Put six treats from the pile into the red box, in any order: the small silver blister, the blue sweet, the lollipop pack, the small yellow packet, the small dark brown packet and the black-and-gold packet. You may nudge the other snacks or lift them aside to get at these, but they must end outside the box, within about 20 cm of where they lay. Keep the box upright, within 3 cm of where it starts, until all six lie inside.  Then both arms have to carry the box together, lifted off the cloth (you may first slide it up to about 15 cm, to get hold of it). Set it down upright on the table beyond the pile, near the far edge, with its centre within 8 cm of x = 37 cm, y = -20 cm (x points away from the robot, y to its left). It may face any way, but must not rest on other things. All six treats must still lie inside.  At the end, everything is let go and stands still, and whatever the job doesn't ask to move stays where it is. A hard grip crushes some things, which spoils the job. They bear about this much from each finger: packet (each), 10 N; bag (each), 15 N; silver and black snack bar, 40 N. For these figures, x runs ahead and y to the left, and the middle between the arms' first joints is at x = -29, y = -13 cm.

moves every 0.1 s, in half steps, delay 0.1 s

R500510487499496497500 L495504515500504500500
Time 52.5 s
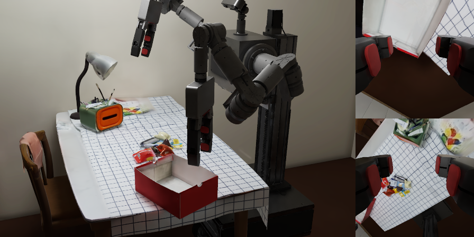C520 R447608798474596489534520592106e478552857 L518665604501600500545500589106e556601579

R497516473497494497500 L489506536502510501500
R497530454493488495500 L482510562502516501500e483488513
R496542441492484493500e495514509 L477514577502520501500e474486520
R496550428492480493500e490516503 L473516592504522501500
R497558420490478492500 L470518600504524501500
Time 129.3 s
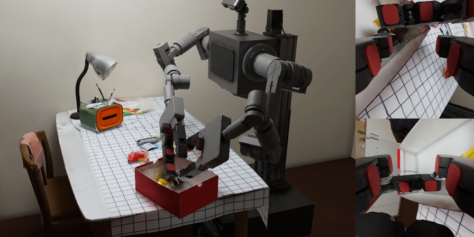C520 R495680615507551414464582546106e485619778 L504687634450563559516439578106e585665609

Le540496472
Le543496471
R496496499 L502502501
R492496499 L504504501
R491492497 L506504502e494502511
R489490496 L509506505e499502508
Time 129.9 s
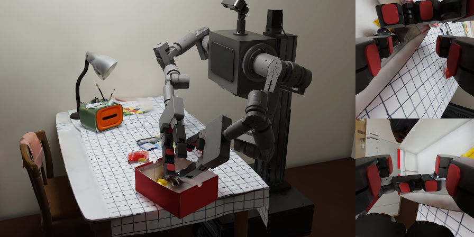C520 R495680615508551414465582546106e484618779 L504687635449563559517440578106e580664612

R492478504 L504488501500502500500e503496486
R497464509 L498468499503504499500e516486455
R489450530504500499500 L494448506499510504500
R479442548507500498500 L488434515495516507500
R465448568509498499500e453464547 L485430531492522510500e486462446
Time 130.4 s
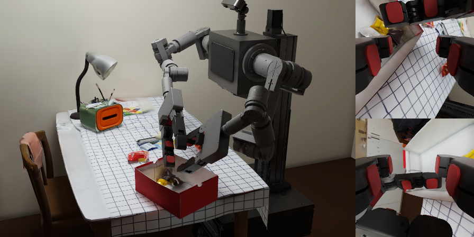C520 R494669620509553416466581547106e479612783 L503677636452562562524441577106e578661606

R459456583511498498500e451464554 L484434545489526513500e494464445
R454468592511500498500 L488454562491528514500
R451480595511500498500 L491472571493528514500
R451486595511498498500 L493486578495528515500e481500510
R453494596511498498500 L494498581496528516500e475506529
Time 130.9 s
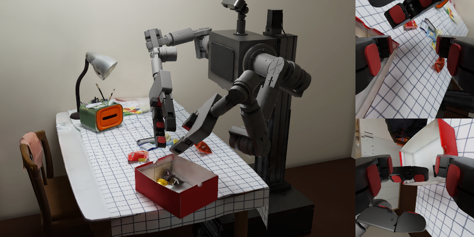C520 R483661644512561422467577555106e467603798 L500666653461561569550452572106e570655604

R453498596510498497500 L494512581496526518500
R452500597510498497500 L495518585496526518500
R452504597511500498500 L497526586498526518500e471522585
R454504596511500498500 L497534586498524518500e489524583
R454506596510498497500 L498538587497522520500e491520597
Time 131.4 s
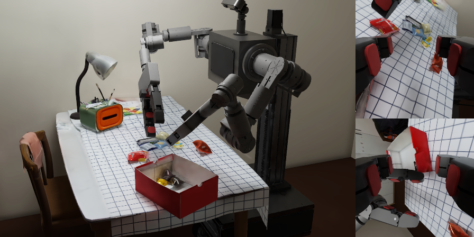C520 R471661670515568428469572562106e461599816 L498672675470557576574464557106e562660624

R453506596510498497500 L500538587499524521500e499518596
R454508596511498498500 L503540586499522521500e525526566
R455508594511498498500 L503540586499522521500
R455510594510500495500 L503540586501522522500e553536511
R457510595510500495500 L502542584501522522500e560536488
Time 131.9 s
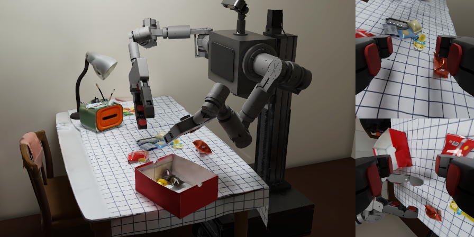C520 R460663692518574435469567568106e459596828 L498682696476553581590480540106e564664642

R454512596511498498500 L502546582501522522500
R455514594511498498500 L502546582503524522500
R460516586510498497500 L500542570502520518500e534516483
R464518576508498496500 L500540558502516518500e532516465
R479524546505498498500 L501536532502512513500
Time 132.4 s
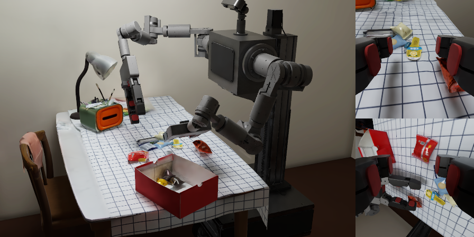C520 R448668718521580443470560574106e459594837 L498694718483548586598501519106e575671641

R493528519504500499500 L498532510502506507500
R498516506 L501518503e511502476
R498504499 Le506502477
hold
hold
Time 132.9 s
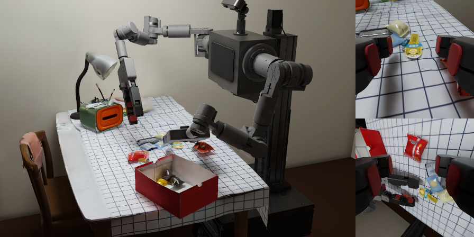C520 R447671721522581445470559575106e459595838 L499699719484547587599504516106e579672637

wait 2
L497508503
L495518507
L494524511
L493526512e506502477
L495518515e506500470
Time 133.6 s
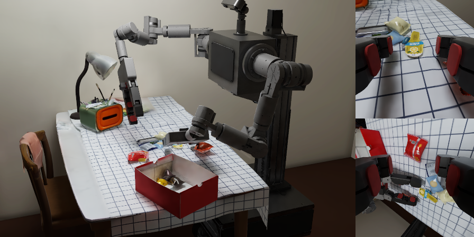C520 R447671721522581445470559575106e459595838 L498702721484547587599504516106e579672637

L498510516
L498508510
L499508504
L500506500e502498484
Le500498483
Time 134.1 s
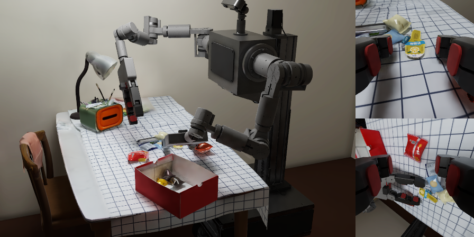C520 R447671721522581445470559575106e459595838 L497705724484546587599504516106e580673634

hold
hold
hold
L500502500
L500504500
hold
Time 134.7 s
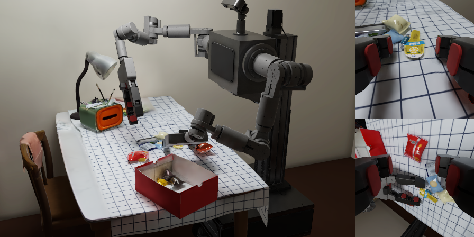C520 R447671721522581445470559575106e459595838 L497705724484546587599504516106e581673632

hold
hold
hold
L500500500500500500460
L500500500500500500460
L500500500500500500460
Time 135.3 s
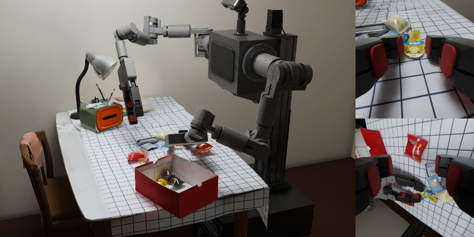C520 R447671721522581445470559575106e459595838 L497705724484546587599504516059e581673632

L500500500500500500460
L500500500500500500464
L500500500500500500485
L500500500500500500493
L500500500500500500493
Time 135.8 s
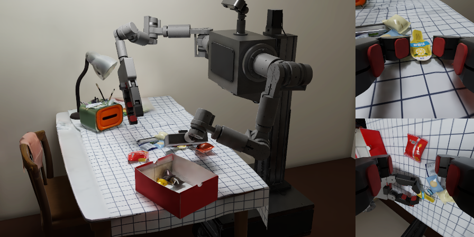C520 R447671721522581445470559575106e459595838 L497705724484546587599504516020e581673632

L500500500500500500493
L500496500
L500494500
L500484500
L500474500
L500466500e489494479
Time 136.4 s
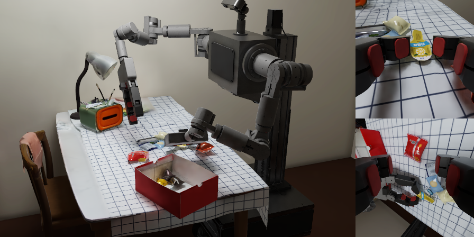C520 R447671721522581445470559575106e459595838 L497703724484547587599504516020e580672632

L500460500e485492476
L500464500
L500472500
L500486500
hold
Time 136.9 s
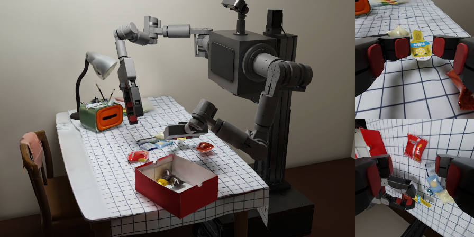C520 R447671721522581445470559575106e459595838 L497695724484546587599504516020e577671629

hold
hold
L499478497498498499493
L499458496497496501493
L497450463499492502493
L494448430499488497493
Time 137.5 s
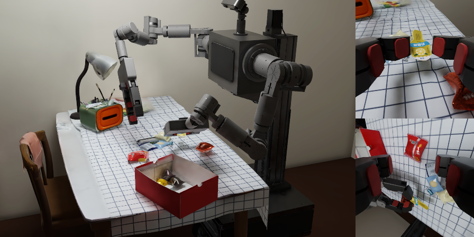C520 R447671721522581445470559575106e459595838 L497687721482547586598504519020e577670626

L492452412499486496493
L492454406501488496493
L495458402501488496493
L496460401501486496493
L499462402503486497493
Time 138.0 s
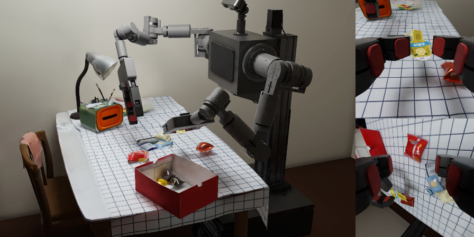C520 R447671721522581445470559575106e459595838 L495675696472547584595500531020e578666614

L502462401503484499493
L504464400503484499493
L505466398500484500493e530482451
L506466400502484501493
L506466400502482501493
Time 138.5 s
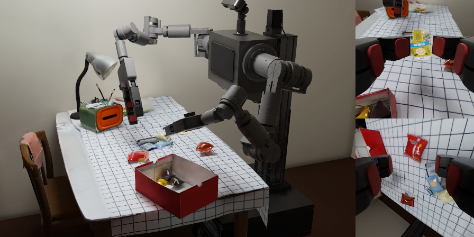C520 R447671721522581445470559575106e459595838 L496665668460546580589499545020e584662602

L505472398501482503493
L503476397503484503493
L501482396503484503493
L500486396503484503493
L493502395504484501493
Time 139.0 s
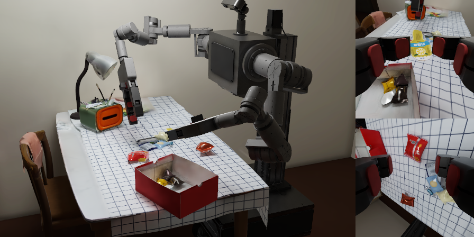C520 R447671721522581445470559575106e459595838 L496659640447543573581500559020e592657594

L488516398502486501493
L480536408500488500493
L472552413499490497493
L476570425494490494493
L483582436490490492493e497502501
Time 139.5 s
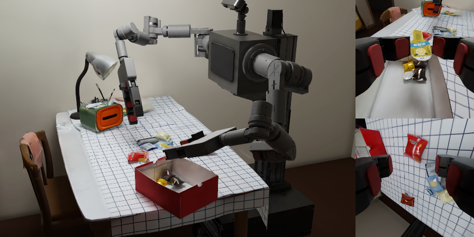C520 R447671721522581445470559575106e459595838 L491670616440544566573499568020e595655591

L493594455488492491493e503512514
L501600468488492491493
L500590483489494496493
L496576494492496499493
L496552501496498501493
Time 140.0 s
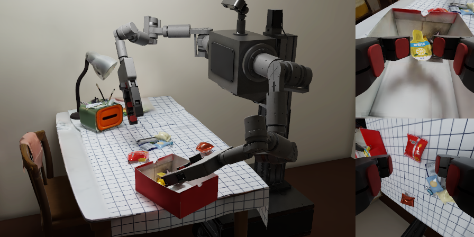C520 R447671721522581445470559575106e459595838 L490694608438554558569502572020e597658594

L497534501496498501493
L497516501
L500504500
hold
hold
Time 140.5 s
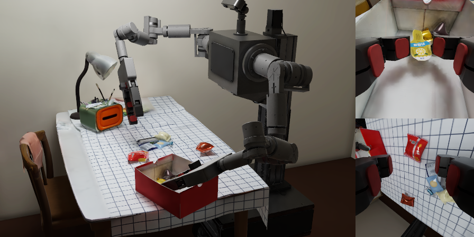C520 R447671721522581445470559575106e459595838 L490698608438555556569503573020e598661597

L500500500500500500540
L500500500500500500540
L500500500500500500540
L500500500500500500513
L507486505503502499508
L516474510504502495505
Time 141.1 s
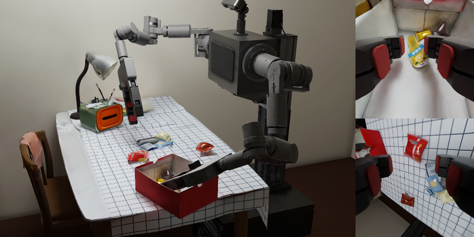C520 R447671721522581445470559575106e459595838 L490698609438554557569502572061e597659595

L512452515506504489506
L503430516509506486506
L486416527509510486500
L476410538509512486500
L492420559508512490509
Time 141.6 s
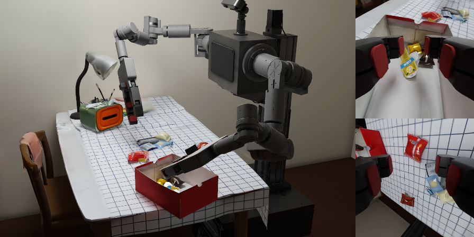C520 R447671721522581445470559575106e459595838 L489679616449556565573488567069e589651588

L513434577505512491500
L520450590505516493540
L516460597503518497540
L510476601503518499513
L507490605502520501516
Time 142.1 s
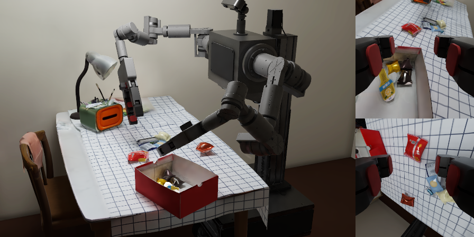C520 R447671721522581445470559575106e459595838 L492667639462556574581482556105e579647588

L504502606501522503500
L502512605501522504500
L499522602502522505500
L497530601502522507500
L497536601502520507500
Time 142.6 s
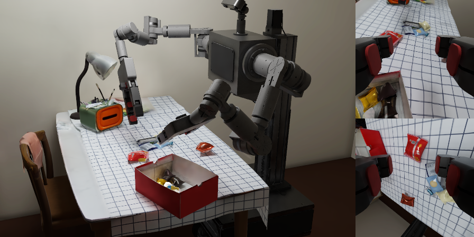C520 R447671721522581445470559575106e459595838 L493671667476554581592485537106e570652597

L496538599504520508500
L495540596505522510500
L494542598505522510500
L496544599505520510500
L497546597505520510500
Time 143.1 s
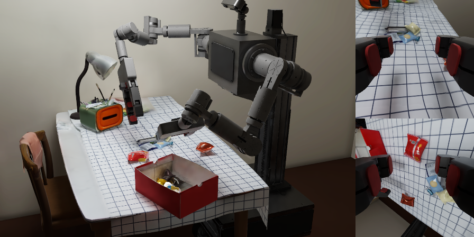C520 R447671721522581445470559575106e459595838 L491682694488549586598493518106e564658611

L496548594505520510500
L494548593507520511500
L495546583507518509500
L494544575505516508500
L496538545504510508500
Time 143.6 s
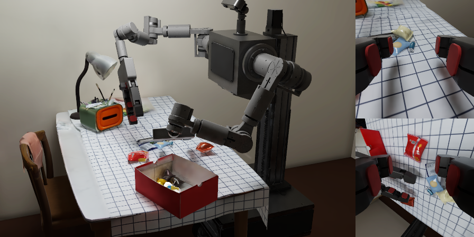C520 R447671721522581445470559575106e459595838 L491695717500543590600501500106e560659621

L498532518504506506500
L499520504e495494492
L499504502e497496490
hold
hold
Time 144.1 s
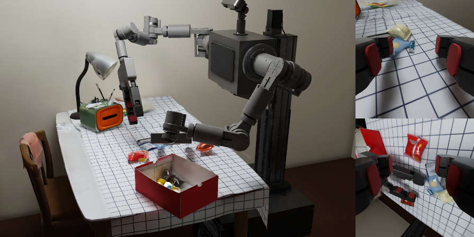C520 R447671721522581445470559575106e459595838 L491700720501542591600503497106e558659623

hold
L499508502500500500460
L501516504500500500460
L499520508500500500494
L500524511
L501516520500500500506
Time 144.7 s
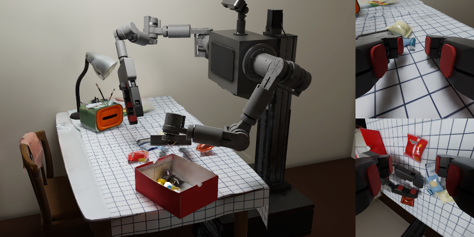C520 R447671721522581445470559575106e459595838 L490703721501542591600504497059e558659624

L501506528
L501504528500500500508e498500499
L501502528500500500505e498498495
L501502528
L499502527500500500506
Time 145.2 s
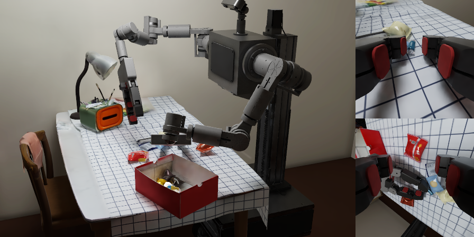C520 R447671721522581445470559575106e459595838 L490705728501542591600504497052e558660625

L499502521500500500508
L503502516
L501500509
L499500502498500499508e498496489
Le498496489
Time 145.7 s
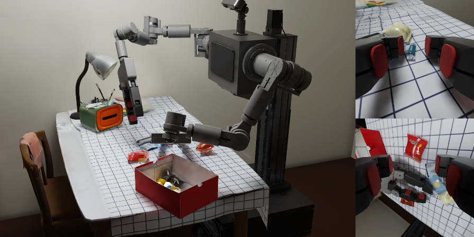C520 R447671721522581445470559575106e459595838 L490705733501542591600504497050e558660627

hold
L500502500500500500510
hold
hold
L500500500500500500507
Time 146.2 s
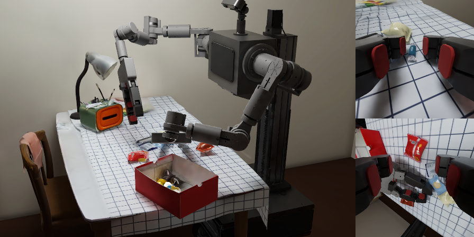C520 R447671721522581445470559575106e459595838 L491705733502542591600504496060e558660626

hold
hold
L500500500500500500509
L500500500500500500505
hold
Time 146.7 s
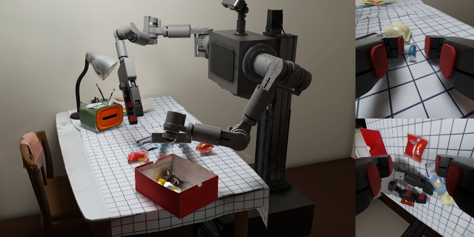C520 R447671721522581445470559575106e459595838 L491705733502542591600504496044e558660626

L500500500500500500508
L500500500500500500508
hold
hold
L500500500500500500512
